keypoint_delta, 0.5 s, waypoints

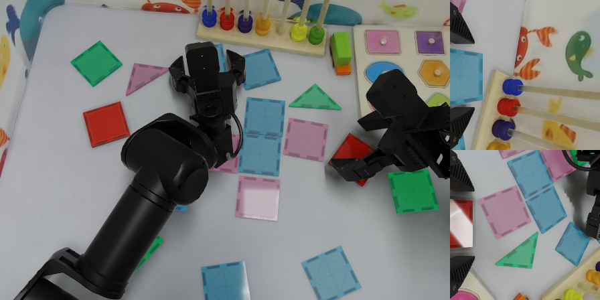R 221 717 273, -38 88 28, 60 0 80, 88. L -40 741 467, -14 53 83, 99 0 16, 87. Camera 752, 0 94 34, 100 0 0

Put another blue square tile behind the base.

R500500500497500496503500503 L502499500477497498521498505
